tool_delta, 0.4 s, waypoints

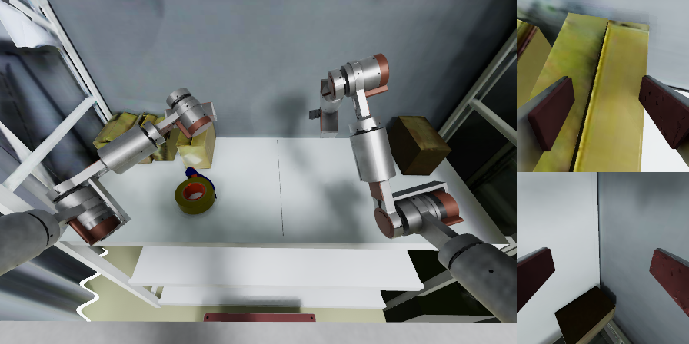R 230 457 646, 21 75 63, 1 -64 77, 84. L -233 513 710, -12 73 67, 97 -5 22, 54. Base. Head 0 48. Camera 660, 0 75 67, 100 0 0

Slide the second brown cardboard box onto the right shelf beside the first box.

R500500500500500500501 L494518496500500500499 B500500500
